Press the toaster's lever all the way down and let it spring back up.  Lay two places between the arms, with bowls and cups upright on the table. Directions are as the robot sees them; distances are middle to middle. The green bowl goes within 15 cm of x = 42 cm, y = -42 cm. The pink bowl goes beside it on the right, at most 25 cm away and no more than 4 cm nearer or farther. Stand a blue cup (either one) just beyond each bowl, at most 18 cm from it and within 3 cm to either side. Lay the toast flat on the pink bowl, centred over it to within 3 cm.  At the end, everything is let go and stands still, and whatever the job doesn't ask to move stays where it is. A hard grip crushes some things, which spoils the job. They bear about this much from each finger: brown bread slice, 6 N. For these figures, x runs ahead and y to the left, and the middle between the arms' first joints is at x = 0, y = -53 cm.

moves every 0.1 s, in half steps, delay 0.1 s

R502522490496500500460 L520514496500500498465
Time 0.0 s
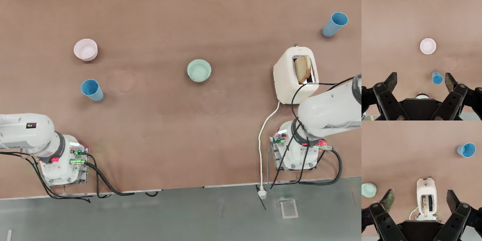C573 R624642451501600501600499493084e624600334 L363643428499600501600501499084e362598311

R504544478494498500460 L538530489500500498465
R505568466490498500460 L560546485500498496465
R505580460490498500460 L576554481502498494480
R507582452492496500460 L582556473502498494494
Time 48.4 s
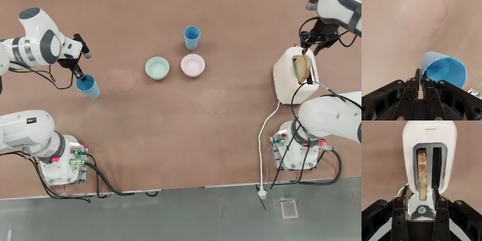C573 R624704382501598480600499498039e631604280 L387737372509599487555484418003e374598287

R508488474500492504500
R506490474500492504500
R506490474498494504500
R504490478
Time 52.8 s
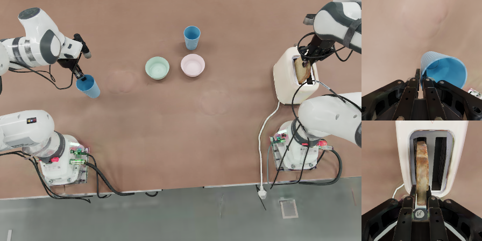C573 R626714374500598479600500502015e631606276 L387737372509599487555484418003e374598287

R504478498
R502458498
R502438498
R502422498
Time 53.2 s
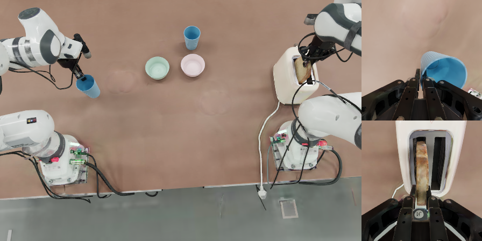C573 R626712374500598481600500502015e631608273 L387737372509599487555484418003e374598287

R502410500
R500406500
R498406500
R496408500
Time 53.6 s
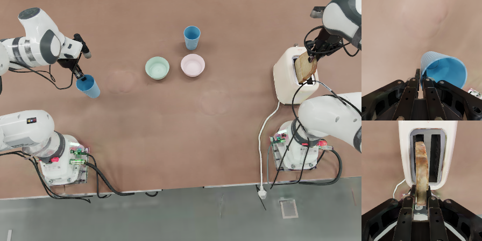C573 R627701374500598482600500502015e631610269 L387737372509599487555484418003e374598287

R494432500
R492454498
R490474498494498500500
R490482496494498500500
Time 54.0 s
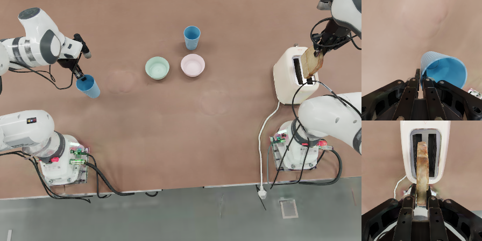C573 R627695374500598483600500501015e631611268 L387737372509599487555484418003e374598287

R490484496494498500500
R490484496494498500500
R490484498494500500500
R490488502
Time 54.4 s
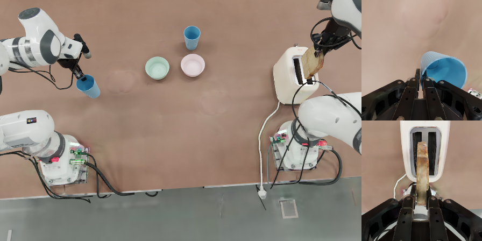C573 R627694374502598481600499502015e631611268 L387737372509599487555484418003e374598287

R490494504
R490500504
R490504504
R490504504
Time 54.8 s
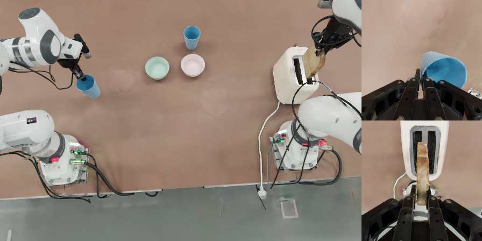C573 R627692374502598481600498502015e631610268 L387737372509599487555484418003e374598287

R492504504
R494502502
hold
hold
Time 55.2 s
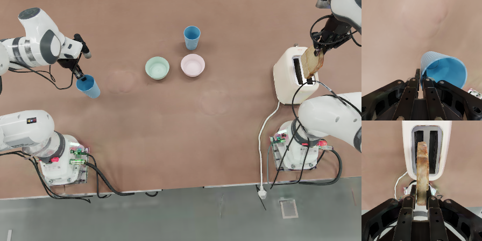C573 R626693374501598479600499502015e631609270 L387737372509599487555484418003e374598287

hold
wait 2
R476498506502500508500 L516494516
R452498513500498516500 L535488533
R430498521500498524500 L553482549
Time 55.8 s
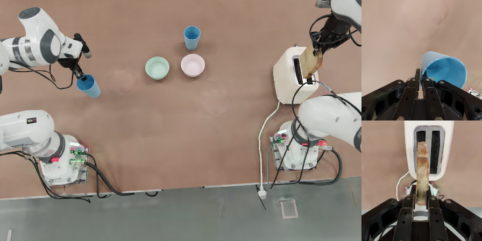C573 R623693374497598479600503502015e632609271 L388736374509599488556484418003e374598289

R421500529501496528500 L563480559
R419508535501496530500 L565482561
R419512539501496530500 L563482563
R421518539499494532500 L559482565
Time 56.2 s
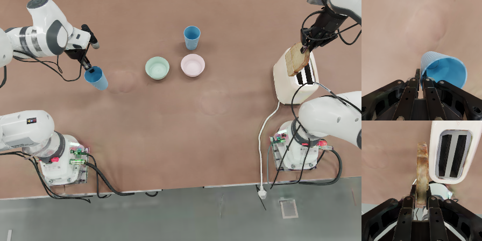C573 R609692377483596479598518502015e634607274 L399732383511599489556484419003e373598295

R421522539499494532500 L557482567
R423528539501492532500 L555482569
R423532539501492532500 L555484569
R425536537503492532500 L555486571
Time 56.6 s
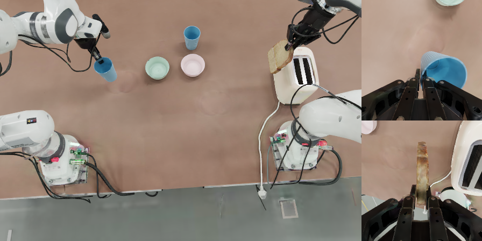C573 R596694381468592477594534503015e636604281 L409729392511599488556484419003e371598305

R425540537503492532500 L555488571
R427548535503494532500 L557492573
R429554533503494532500 L557494573
R433558529503494530500 L559498575
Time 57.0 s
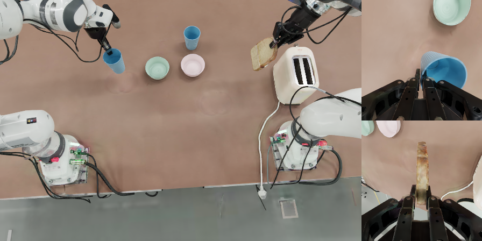C573 R583698386453585476587549505015e636601291 L419727402510599488556484419003e370600317

R435562529503494530500 L563500575
R435562529503494530500 L567504575
R435564529503494530500 L571506573
R437564529505494528500 L571510573
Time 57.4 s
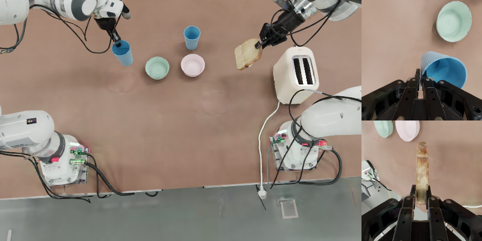C573 R570705389440576474577563505015e635598303 L428728412510599487556484419003e368604330

R437564531505496528500 L569512575
R437562533505496528500 L567514577
R437560537505496528500 L565516577
R439562539504496526500 L565518579
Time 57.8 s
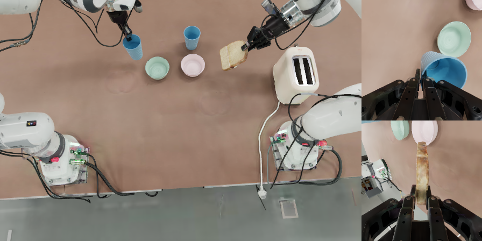C573 R558712391429564473566575506015e629597316 L439730421510598486556483419003e369612343

R439564539504494526500 L565518579
R437564535504494526500 L567518581
R437562533503494528500 L567516581
R437562533503494528500 L567516581
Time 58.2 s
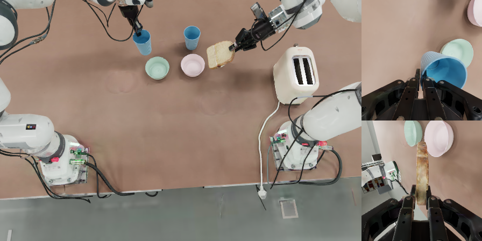C573 R546719396420553472554584506015e620599331 L449734430510598485556482419003e374621353

R437562533503494528500 L566518583
R437562531505494528500 L549530569
R435564529505494528500 L535542555
R432564527505494528500 L517546540
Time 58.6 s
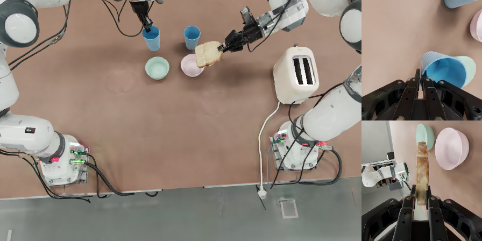C573 R535725400413540471540591507015e610605345 L458740438510598485555482419003e379631361

R432564527503494530500 L505542528
R446568525502494526500 L498530524506500502496
R460574523502496520500 L498518524508500502496
R484576518504498514500 L500512522508500502496
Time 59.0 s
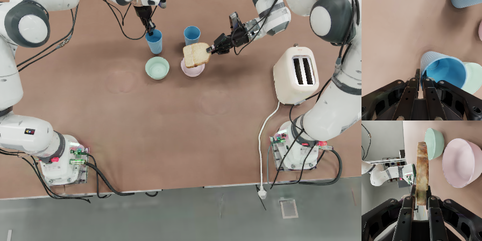C573 R524733402410528468528596507015e601614357 L458748439509598483556481419003e381637364

R500572514504500508500 L502512522508500502496
R510558510504500506500 L502504522508500500496
R512546508 L502498522508500500496
R512538506 L502500520508500500496
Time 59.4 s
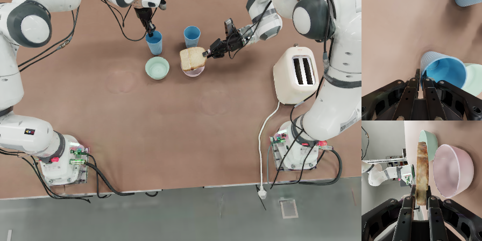C573 R523743404409526467525597507015e596622365 L458750439509598483556481419003e381638365

R512536504 L502500520508500500496
R512526502 L502498520508500500540
R512518500 L502498520508500500540
R512510500 L502498518508500500540
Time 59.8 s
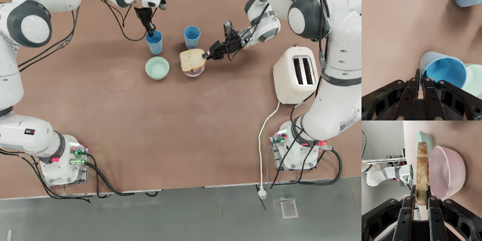C573 R522746404409526467525597507015e595625367 L458750440509598485556483419013e381638365

R514506502 L502498510504500500531
R514506502 L500474506502500500519
R514506500 L498452506500500500507
R514506500 L492430506
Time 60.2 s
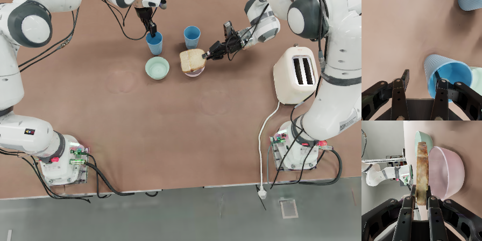C573 R523747404409526468524597508015e596625368 L459749443510599488556485419044e381638365

R510506496 L486416500
R508504494500502500536 L476406490496502502540
R504500492500500498536 L470402485496502502540
R506498494500500498536 L462402475494502500540
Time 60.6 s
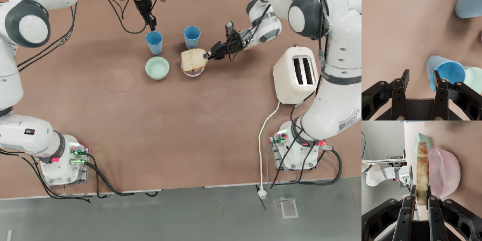C573 R524748405408525469524597509027e596626369 L458739445509599490556487418056e381635363

R508496498500500498524 L457406469494502500528
R514496502500500498512 L455414459492502498516
R520496504 L453422451492502498500
R522496504500500498528 L463444451492504498500
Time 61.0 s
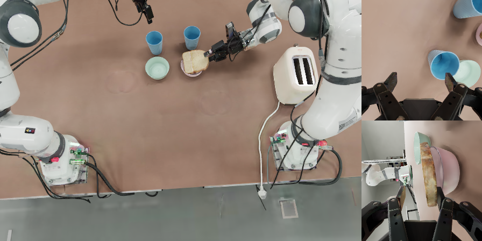C573 R525748405408525469524597508051e597626369 L454727446508599491557488419084e379630360

R522496504500498498528 L473464452492504498500
R526496502502498498527 L483480456490504496500
R530496501502496498515 L489488458490504496500
R540496503 L489490462490504496500
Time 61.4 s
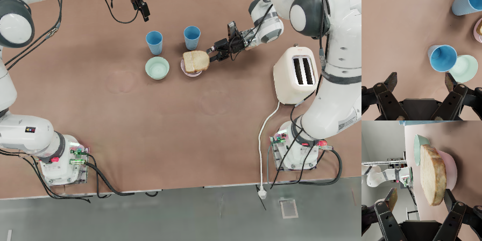C573 R526748406408525471523597508079e598626369 L452724445508599491558488419084e377626357

R548496503 L489488464490504496500
R562490507500494496500 L489486472494504498500
R570484511500494496500 L492486480
R574468513500494496500 L494490488
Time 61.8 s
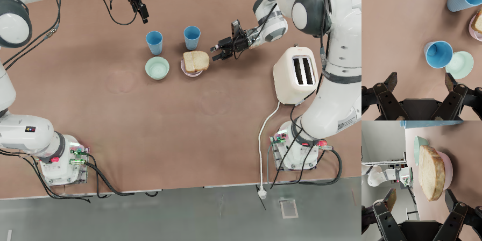C573 R533747408408524471523597508079e600625370 L450723441509599488556485418084e376625356

R572450513500494496500 L498496494
R552454507500494496500
R540444503500494496500 L502504502
R530442495498494494500 L504504504
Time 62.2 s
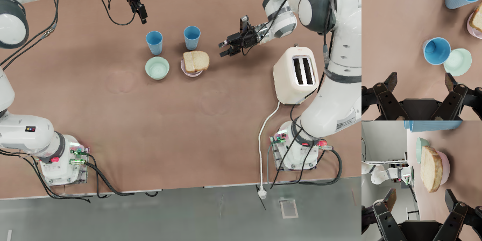C573 R541742412407523471521597510079e604623370 L450722440508599487556485418084e375623355

R526444492496494492500 L504504506
R524452490496496492500 L504502506
R524456488496496492500 L504502506
R524460488494496492500 L504502506
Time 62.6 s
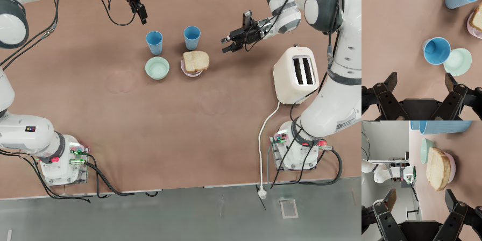C573 R542736413407523471521597511079e606620367 L450722440508599487556485418084e375623355

R524464488494496492500 L504502506
R522466490494496492500 L504502506
R522468490494496492500 L504502506
R522468490494496492500 L504502506
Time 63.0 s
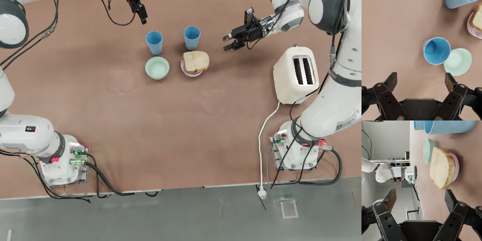C573 R543733413407524471521597511079e607618365 L450722440508599487556485418084e375623355

R522468490494496492500 L504502506
R520474488494496492500 L504502506
R518478488494496492500 L502502504
R518484488494496492500 L502502502
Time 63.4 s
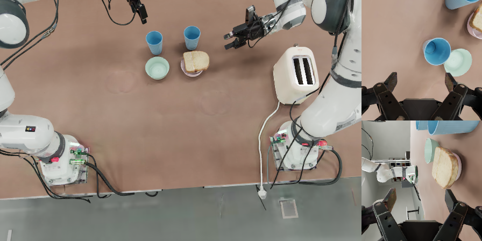C573 R544731413407524471521597511079e608617364 L450722440509599487556485418084e375623355

R516486488494496492500
R516488488496496492500
R516488488496496492500
R514488492496498494500
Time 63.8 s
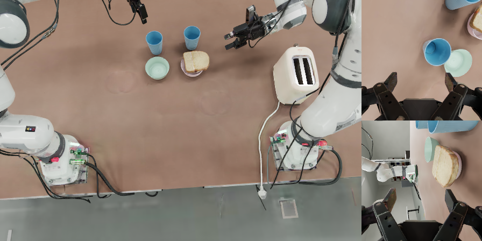C573 R545730412408525469523597510079e609616363 L450723440509599487556484418084e376624356

R508490494
R502496496
R498502496
R496506498
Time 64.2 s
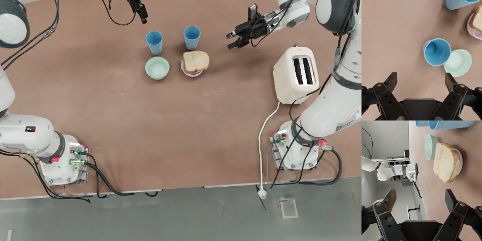C573 R546728412408525469524597509079e609615362 L450722440509599487556484418084e376624356

R496508500
R498506502
R500506504
R500506504
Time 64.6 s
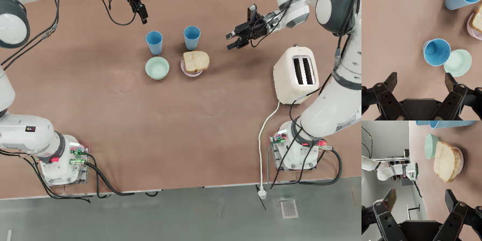C573 R546728411409525468524597509079e609614361 L450722440509599487556484418084e376624356

R500506504
R500506504
R500506504
R500506504
R500506504
R498504502
R498504502
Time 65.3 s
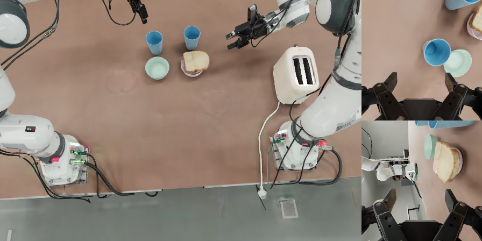C573 R546729411409526469525597509079e609615361 L450723440509599487556485418084e376624356

R498504502
R498504502
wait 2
R498500504
R498498504
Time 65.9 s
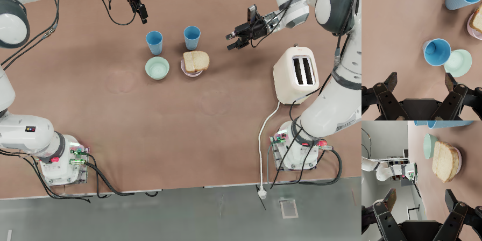C573 R546729411409526469525597508079e609615362 L450723440509599487556485418084e376624356

done
